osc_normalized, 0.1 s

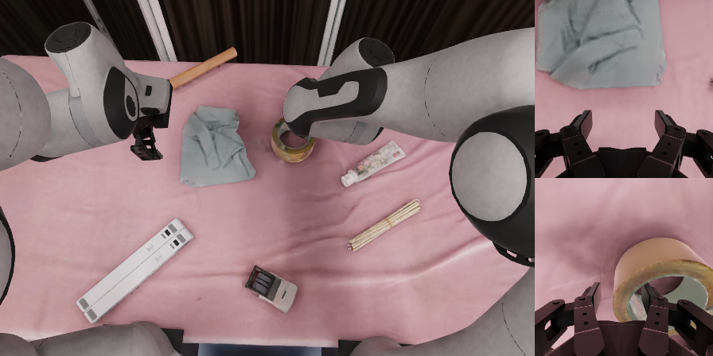R 558 -69 41, 12 29 -95, -93 38 0, 46. L 452 258 105, 1 -14 -99, -100 -5 0, 70. Camera 90 1 853, 36 1 -93, 6 -100 1

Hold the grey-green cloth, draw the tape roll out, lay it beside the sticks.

[0.000, 0.000, 0.000, 0.000, 0.000, 0.000, -0.08, 0.000, 0.000, 0.000, 0.000, 0.000, 0.000, -0.64]
